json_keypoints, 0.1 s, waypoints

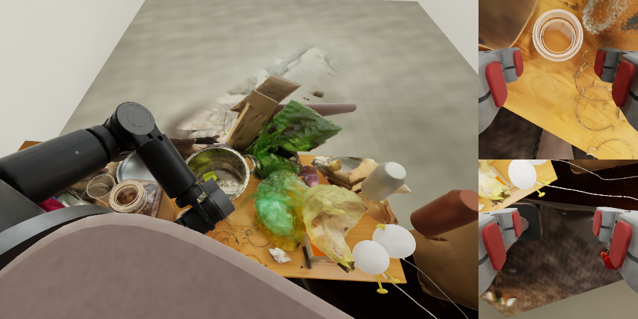R 330 -438 418, -3 -2 -100, 0 -100 2, 106. L 212 312 67, 20 28 -94, 83 -56 0, 106. Base. Head 29 56. Camera 71 39 914, 49 26 -83, 48 -88 1
{"right": {"points": [333.2, -435.5, 537.9, 330.2, -374.9, 416.6, 330.0, -500.9, 419.2]}, "left": {"points": [188.7, 278.6, 179.4, 264.2, 276.9, 66.9, 160.2, 348.0, 66.5]}, "base": [0.0, 0.0, 0.000], "head": [0.500, 0.978]}

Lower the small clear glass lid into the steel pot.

{"right": {"points": [333.7, -435.4, 537.9, 330.9, -374.6, 416.8, 330.5, -500.6, 419.1]}, "left": {"points": [188.9, 281.1, 175.6, 264.5, 279.5, 63.1, 160.5, 350.7, 62.8]}, "base": [-0.1, 0.1, 0.000], "head": [0.497, 0.979]}
